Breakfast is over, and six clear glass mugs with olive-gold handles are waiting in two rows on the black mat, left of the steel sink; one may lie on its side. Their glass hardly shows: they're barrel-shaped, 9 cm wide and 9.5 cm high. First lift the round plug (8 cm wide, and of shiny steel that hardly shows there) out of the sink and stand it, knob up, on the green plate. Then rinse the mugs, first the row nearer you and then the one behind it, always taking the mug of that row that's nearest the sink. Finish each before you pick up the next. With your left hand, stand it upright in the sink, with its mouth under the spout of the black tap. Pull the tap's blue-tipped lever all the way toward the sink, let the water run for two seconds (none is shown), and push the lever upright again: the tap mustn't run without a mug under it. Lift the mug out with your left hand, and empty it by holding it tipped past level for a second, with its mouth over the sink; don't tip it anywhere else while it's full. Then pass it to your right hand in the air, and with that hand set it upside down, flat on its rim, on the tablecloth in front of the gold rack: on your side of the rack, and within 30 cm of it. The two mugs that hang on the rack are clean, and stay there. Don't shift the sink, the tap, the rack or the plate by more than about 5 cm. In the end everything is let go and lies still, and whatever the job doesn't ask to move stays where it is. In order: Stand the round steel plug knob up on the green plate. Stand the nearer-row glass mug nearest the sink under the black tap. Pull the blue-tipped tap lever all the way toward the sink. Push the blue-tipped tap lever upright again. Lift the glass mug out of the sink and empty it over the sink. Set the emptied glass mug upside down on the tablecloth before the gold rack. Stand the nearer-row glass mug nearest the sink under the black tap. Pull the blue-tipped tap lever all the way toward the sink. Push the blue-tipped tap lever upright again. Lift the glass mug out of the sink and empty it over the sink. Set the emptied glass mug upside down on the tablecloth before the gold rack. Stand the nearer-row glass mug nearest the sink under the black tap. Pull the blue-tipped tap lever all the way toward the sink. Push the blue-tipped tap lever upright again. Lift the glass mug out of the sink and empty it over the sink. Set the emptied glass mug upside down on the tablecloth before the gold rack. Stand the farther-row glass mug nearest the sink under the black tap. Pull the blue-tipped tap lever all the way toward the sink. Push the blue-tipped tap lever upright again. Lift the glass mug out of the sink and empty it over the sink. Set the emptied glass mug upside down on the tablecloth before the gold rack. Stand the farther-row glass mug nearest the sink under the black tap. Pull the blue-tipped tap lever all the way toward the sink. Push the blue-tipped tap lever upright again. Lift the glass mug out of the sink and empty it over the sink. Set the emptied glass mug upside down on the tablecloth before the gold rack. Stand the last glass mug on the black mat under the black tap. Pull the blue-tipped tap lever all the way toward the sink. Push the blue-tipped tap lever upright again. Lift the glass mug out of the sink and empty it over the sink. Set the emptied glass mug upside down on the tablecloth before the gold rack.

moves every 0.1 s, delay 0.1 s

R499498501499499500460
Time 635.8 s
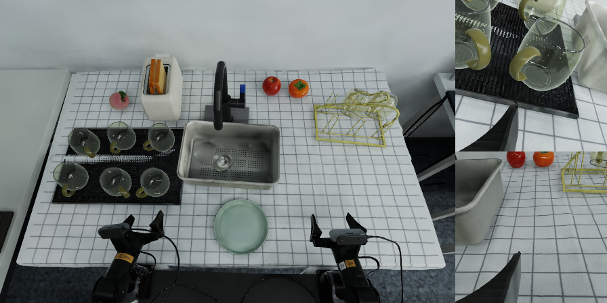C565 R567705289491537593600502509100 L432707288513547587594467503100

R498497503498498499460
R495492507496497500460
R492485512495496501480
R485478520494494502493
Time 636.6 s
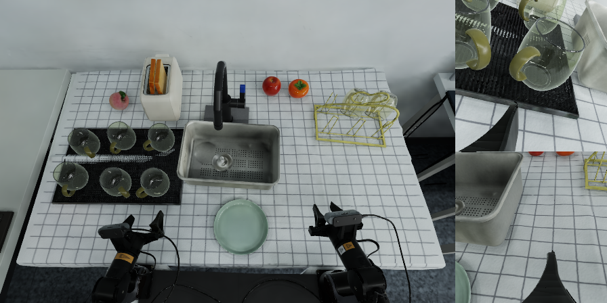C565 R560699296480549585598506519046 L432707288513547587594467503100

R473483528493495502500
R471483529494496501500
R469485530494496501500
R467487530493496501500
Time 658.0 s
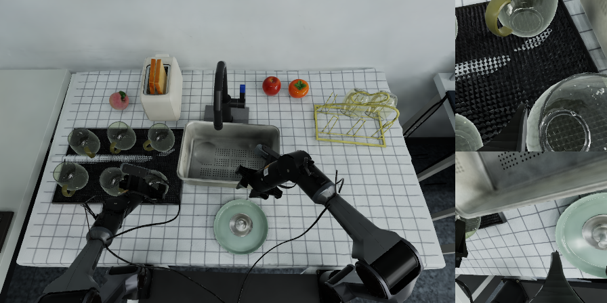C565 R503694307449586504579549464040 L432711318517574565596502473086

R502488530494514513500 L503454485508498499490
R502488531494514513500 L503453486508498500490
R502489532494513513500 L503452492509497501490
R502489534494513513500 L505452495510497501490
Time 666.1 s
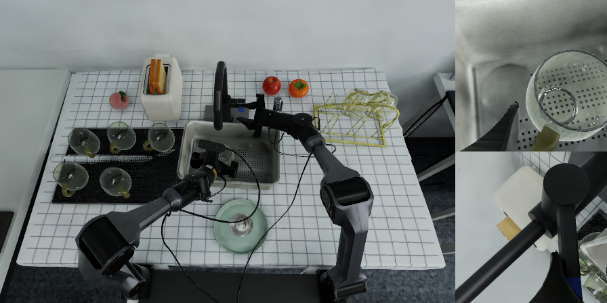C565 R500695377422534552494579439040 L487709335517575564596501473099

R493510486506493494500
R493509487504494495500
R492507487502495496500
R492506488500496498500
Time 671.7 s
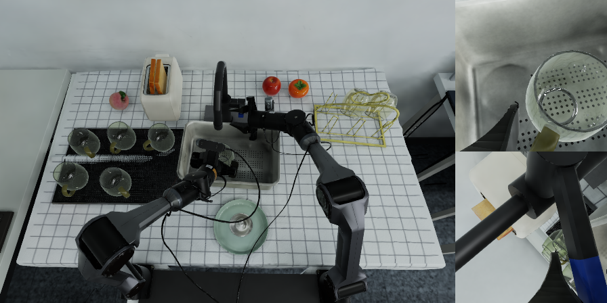C565 R494695372417538541506578438041 L487709335517575564596501473099

R521464544487519515500
R523468545486520517500
R524470545485520517500
R526470548486521518500 L501503503
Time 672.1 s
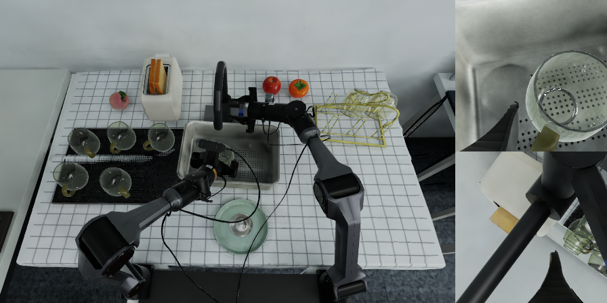C565 R493690378416536540491564423041 L487709335517575564596501473099

R528470550486522518500 L502506507
R529473549488521517500 L503511512
R530475546490520515500 L502514514
R530478543493518513500 L502514514
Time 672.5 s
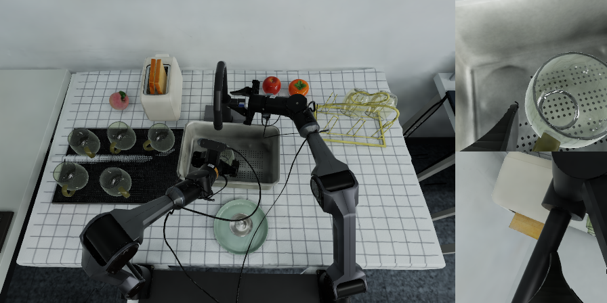C565 R494688384415532542475544414041 L488711337516575564596502473099

R530479538497516509500 L502509510
R529479535500515507500 L502507509
R529480533502515506500 L502507508
R529480533502515506500 L502507508
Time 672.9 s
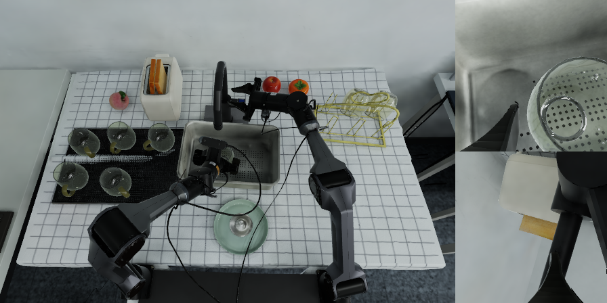C565 R494687387415531542469535412041 L488714340515575565597503474099

R529480533502515506500 L502508508
R529479533502515506500 L502506507
R529479532503514506500 L502506507
R529479532504514505500 L502506507
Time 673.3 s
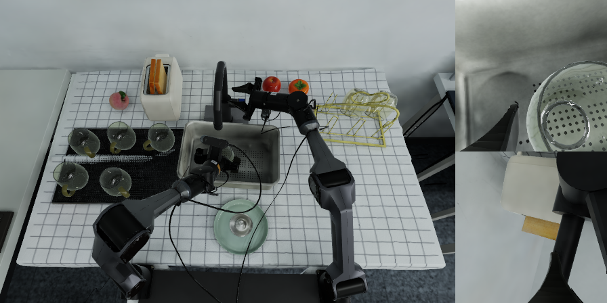C565 R495687387415531543467532411041 L488716342515575565597503474099

R528480531505513505500 L501505505
R528480531505513504500 L500503503
R528480530505513504500 L500502502
R528479529505513504500 L500502502
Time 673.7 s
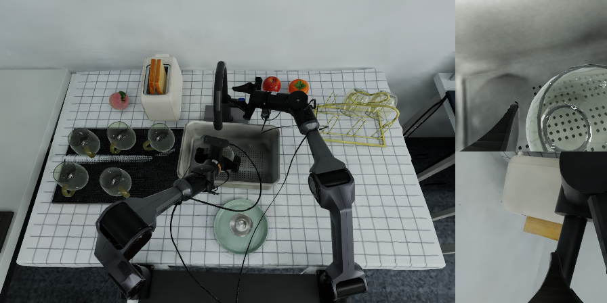C565 R495687388415530543466532411041 L489717343515575565596503474099

R525482526504512504500 L500502502
R519485521503510503500 L500501501
R511489513502507502500
R508492509502505501500
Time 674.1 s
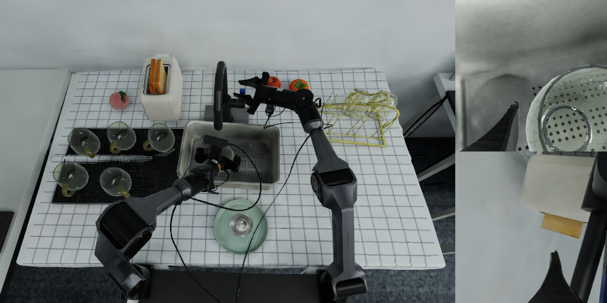C565 R500685393418527550459532415041 L489717343516575565596502474099

R505494505502503501500
R504495503
R503497501
R502498500
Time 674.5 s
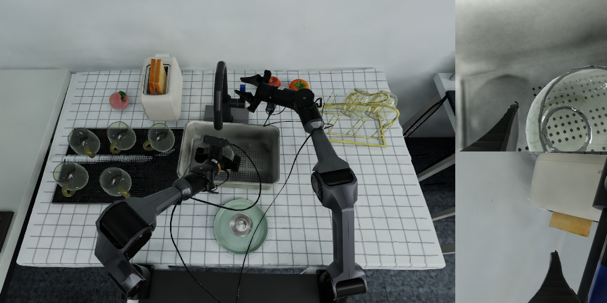C565 R501684395419526553456532416041 L489717344516575565596502474099

R502498500
R502498500
R502498501
R501499501
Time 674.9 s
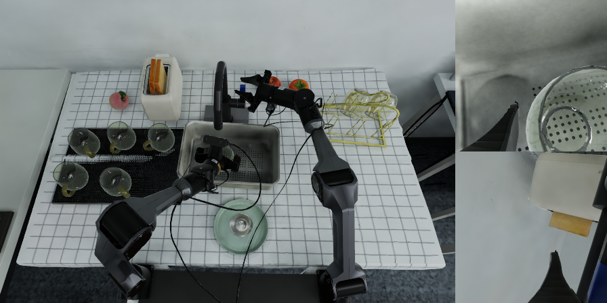C565 R501683395419526553456533417041 L489717344516575565596502474099

hold
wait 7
R501499500500500500524 L500501500500500500460
R501499501500500500524 L500501500500500500460
R497501498500499500512 L500500500500500500460
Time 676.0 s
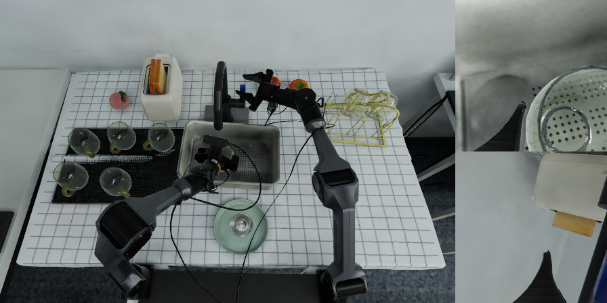C565 R503683396420525555454534418058 L489717344516575565596502474088

R491503494499497500500 L500501500500500500460
R492504494499497499500 L500501500500500500460
R492504494499497499500
R492503495
R493503494 L500498500
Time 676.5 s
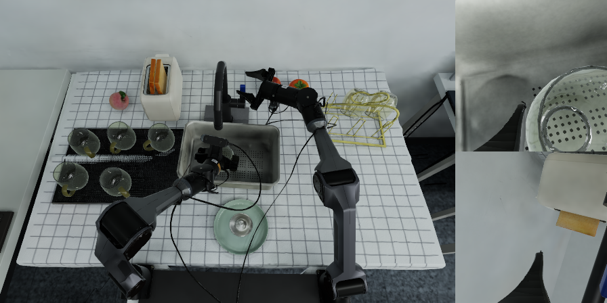C565 R504682396421525556453534418065 L489717344516575565596502474088

R494503493 L501495501
R497503492 L502491500499499497490
R501502490 L503487500498498494490
R505499487 L506484500496496490490
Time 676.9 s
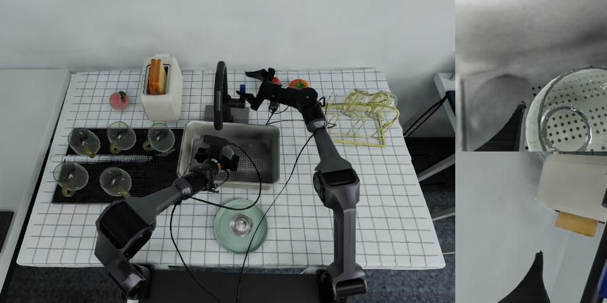C565 R504682396421526555454534418065 L489717344516575564597501474088

R509496486 L510480500494495486490
R514494483 L514479500493495483490
R517493480500499499500 L516479501493494480490
R518493476499499497500 L517479503493493479490
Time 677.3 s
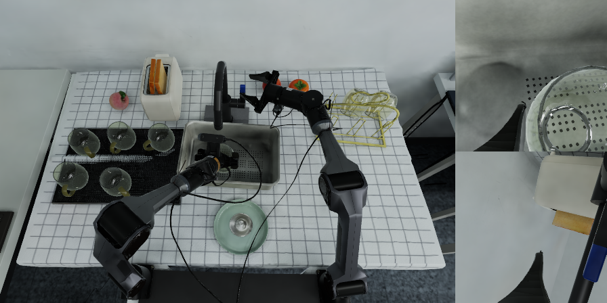C565 R508681392421526556454534418065 L490716343521580557598487482088

R519493474499499495500 L517479504493493478490
R519493471499499493500 L518478505493493479490
R519495468499499491500 L518479507493492479490
R519497466499499488535 L518478508492492479490
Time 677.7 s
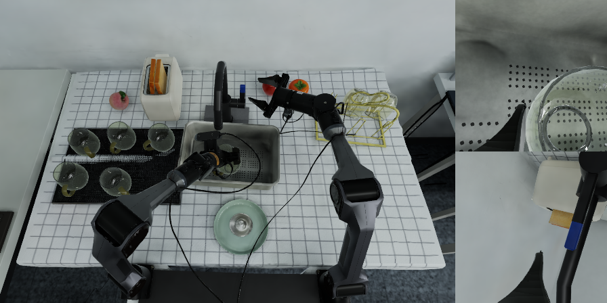C565 R515677384423531557454536419065 L493714343531582548594467495088

R518498464499499487535 L516480507490492480490
R517498462499499486520 L517479505489493480490
R517499461498500487500 L517478504488493479490
R516500461498500487500 L518477502488494479490
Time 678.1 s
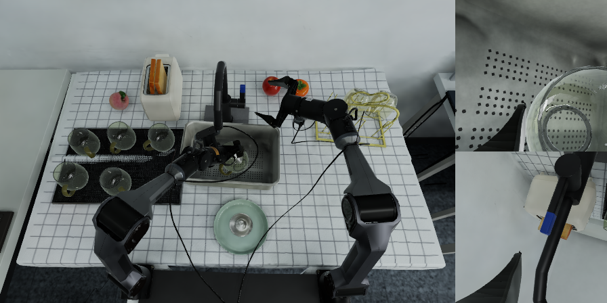C565 R520674373428541557460543419099 L497711344543581540586449511088

R516501461497501487500 L518476501488495479490
R515502461497501487500 L518475499488496479490
R514502461498501487500 L518475498487497479490
R512502460498500487500 L519475496487497478490
